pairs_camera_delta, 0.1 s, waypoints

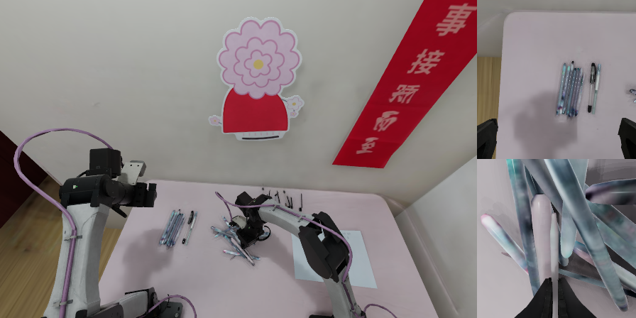R 21 347 843, -29 82 50, 70 -17 69, 3. L -311 113 661, -2 20 98, 100 5 0, 90. Camera 896, 3 -65 -76

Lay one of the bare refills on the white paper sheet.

R: position x=+23 y=-36 z=-38 rotation rx=+2.2 ry=-0.6 rz=+0.8 grip=-3
